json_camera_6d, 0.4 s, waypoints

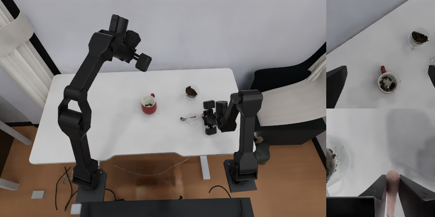R 230 40 1141, -34 -16 93, 12 97 21, 9. L -109 -212 844, 35 -3 93, 82 50 -29, 86. Camera 1032, 1 -51 -86
{"right": {"position": [0.230, 0.040, 1.141], "rotation": [0.933, -0.182, 0.311, 0.120, 0.971, 0.207], "gripper": 0.009}, "left": {"position": [-0.109, -0.212, 0.844], "rotation": [0.453, -0.868, -0.202, 0.818, 0.495, -0.293], "gripper": 0.086}}

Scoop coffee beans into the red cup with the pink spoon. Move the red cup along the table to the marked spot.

{"right": {"position": [0.229, 0.039, 1.141], "rotation": [0.933, -0.182, 0.311, 0.121, 0.971, 0.208], "gripper": 0.027}, "left": {"position": [-0.109, -0.212, 0.844], "rotation": [0.453, -0.869, -0.202, 0.818, 0.495, -0.292], "gripper": 0.086}}
